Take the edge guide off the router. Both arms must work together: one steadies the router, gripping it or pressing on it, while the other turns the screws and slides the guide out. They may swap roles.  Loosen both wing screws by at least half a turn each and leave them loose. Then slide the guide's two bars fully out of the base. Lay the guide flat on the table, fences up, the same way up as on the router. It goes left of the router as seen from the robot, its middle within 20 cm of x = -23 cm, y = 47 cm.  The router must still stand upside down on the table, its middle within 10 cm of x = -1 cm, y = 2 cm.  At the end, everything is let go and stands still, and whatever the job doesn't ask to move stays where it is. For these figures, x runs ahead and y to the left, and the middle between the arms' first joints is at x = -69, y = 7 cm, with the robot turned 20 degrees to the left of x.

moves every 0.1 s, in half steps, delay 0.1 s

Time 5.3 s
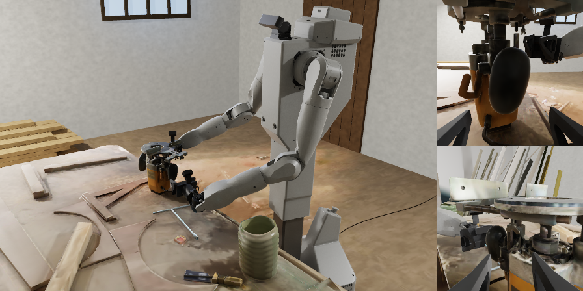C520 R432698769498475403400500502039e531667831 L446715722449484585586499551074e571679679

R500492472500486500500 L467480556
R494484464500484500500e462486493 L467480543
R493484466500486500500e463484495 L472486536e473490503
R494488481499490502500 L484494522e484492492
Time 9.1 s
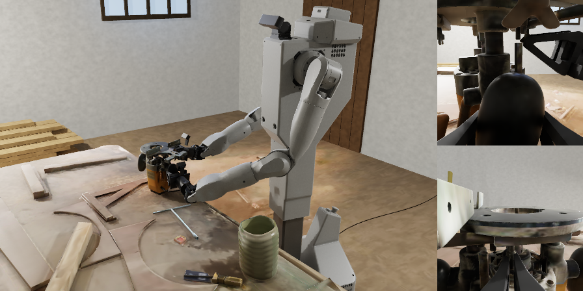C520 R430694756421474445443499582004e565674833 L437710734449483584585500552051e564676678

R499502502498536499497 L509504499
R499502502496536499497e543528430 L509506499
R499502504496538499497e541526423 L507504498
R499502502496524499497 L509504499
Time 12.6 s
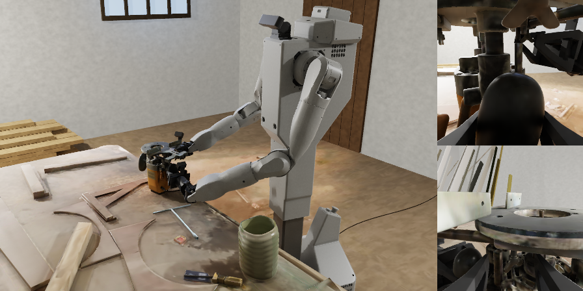C520 R432694755467474409406500534043e545668839 L438710734450483585586502551051e564675677

R492496499500466500500e443496475 L506504496
R494498498498466499500 L506504496
R488494498500466500500 L506504496
R491494497502464501500 L506504496
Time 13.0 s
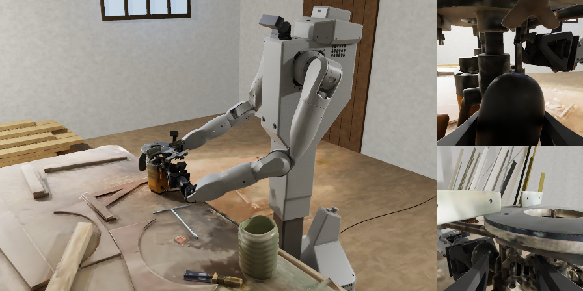C520 R433694756492475403400500508043e533666835 L438710734450483585586502551051e564675677

R491492497500466500500 L506504496
R489492496500466500500 L506504496
R492494493500466500500 L506504496
R490494492497482501460 L506504496
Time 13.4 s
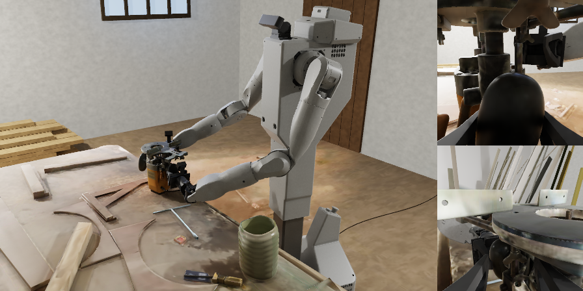C520 R433695757518477404402500481043e522664829 L438710734450483585586502551051e564675677

R490492492497496501460 L506504496
R500496494498500499472 L506504496
R500498494498500499476 L506504496
R500498494498500499476 L506504496
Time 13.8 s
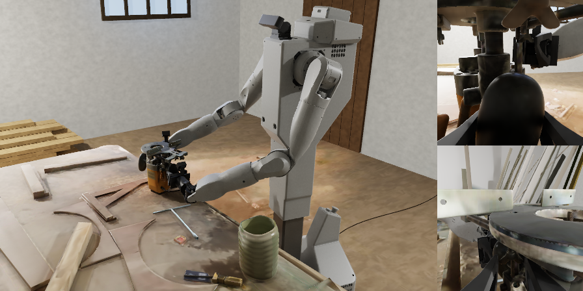C520 R432694756521477405402500478025e519663827 L438710734450483585586502551051e564675677

R500496496498500499476 L506504496
R500498496498516499490 L506504496
R498498495498532499490 L506504496
R499500497497540501490e560504556 L507504498
R504504500500538500490e559502554 L507506498
R501502503502536501490 L507506498
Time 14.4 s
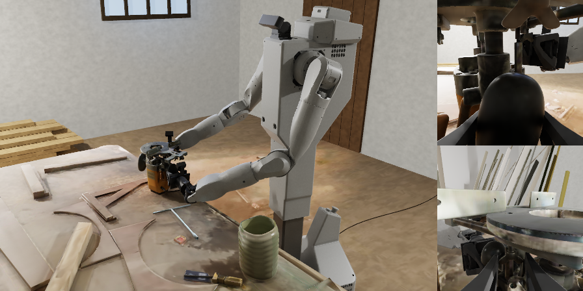C520 R431694756499475403400501500025e528665833 L437710734449483584586501552051e564675677

R504506501502536501490 L507504498
R504506501500536500490 L506504500
R502506501500538500490 L507504498
R502506501501536498490 L507504498
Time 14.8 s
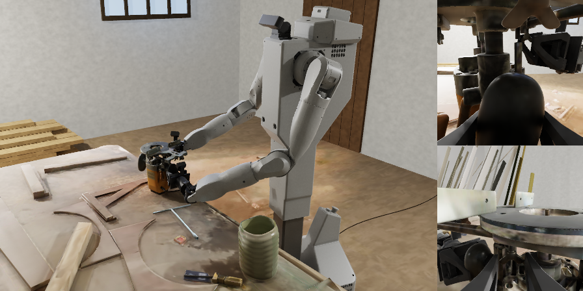C520 R431694756471475408405500530025e541666840 L437710734449483584586500552051e564675677

R502506501501538498490 L507504498
R502506501500538500490 L507506498
R501504503500538500490e562524482 L506504500
R500504500500536500490e563528474 L508504501
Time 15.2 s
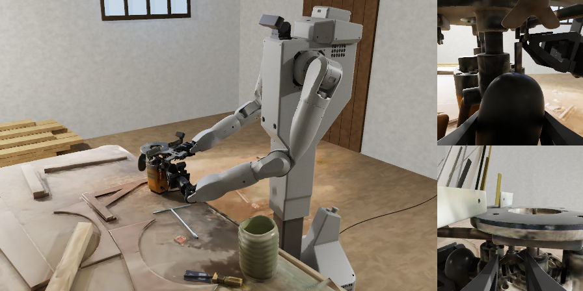C520 R431694756448475419416500554025e552668841 L437710734449483584586500552051e564675677

R499504502498538499490 L507504498
R500502500498538499490 L507506498
R499502502501538498490 L507506498
R497504503499538497490 L507504498
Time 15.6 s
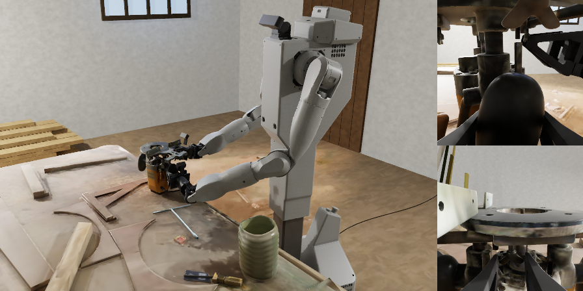C520 R430694756428474436434499575025e563673835 L437710734449483584586500552051e564675677

R497504503499538497490e550528444 L506504500
R497502503498538499490e548528434 L507504498
R497504503498540499490 L507504498
R497502501498538499490 L509504499
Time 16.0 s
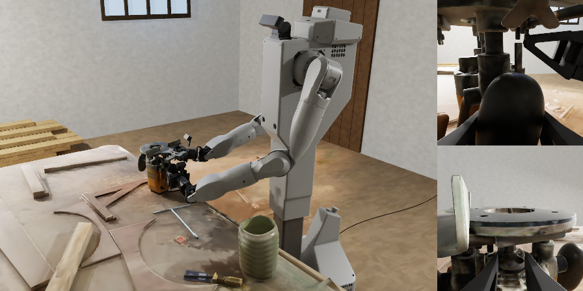C520 R430694757414473458456499590025e572678824 L437710734449483584586501552051e564675677

R497502503498538499490 L509504499
R496500500498522499490 L507506498
R496500499498508499490 L510506497
R496500500 L508504496
